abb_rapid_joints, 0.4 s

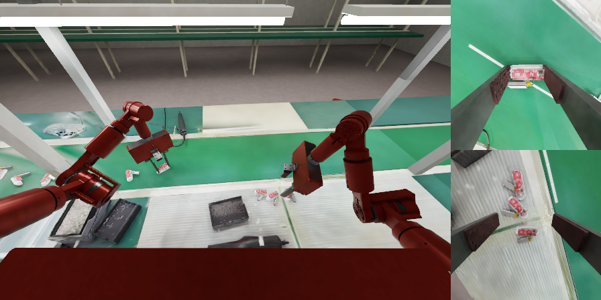R joints 147 -77 -107 -93 50 133 -35, 417 -236 81, 6 22 -97, 97 -26 0, 80. L joints -138 -88 124 -66 -35 109 108, 545 292 15, -11 -11 -99, -62 78 -1, 47. Torso joints 589. Base. Head 0 48. Camera 111 0 612, 68 -1 -74, 0 -100 1
T_ROB_R: MoveAbsJ [147.1,-77.5,-107.5,-93.4,49.7,132.5,-35.4], vmax, fine, tool0;
T_ROB_R: g_MoveTo 80.3;
T_ROB_L: MoveAbsJ [-137.9,-88.4,123.5,-66.3,-35.4,109.0,107.6], vmax, fine, tool0;
T_ROB_L: g_MoveTo 47.3;
Set_torso [589.5];
Set_base [0.0,0.0,0.0];
Set_head [0.0,48.0];

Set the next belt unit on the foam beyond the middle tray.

T_ROB_R: g_MoveTo 79.9;
T_ROB_L: MoveAbsJ [-139.2,-88.6,123.3,-68.5,-36.1,112.3,105.9], vmax, fine, tool0;
T_ROB_L: g_MoveTo 33.3;
